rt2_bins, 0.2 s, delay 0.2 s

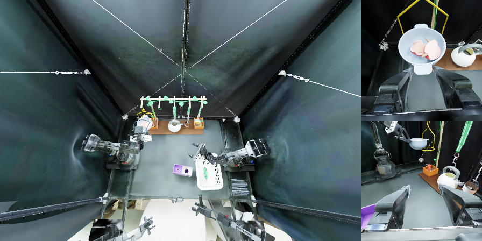R 54 -56 240, 49 86 -11, 87 -49 2, 60. L 160 298 283, 82 5 -57, 5 -100 -1, 43. Camera -217 19 1254, 44 -1 -90, 2 -100 2

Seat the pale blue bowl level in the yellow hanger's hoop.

0 128 128 128 128 128 128 0 142 128 128 128 128 128 151
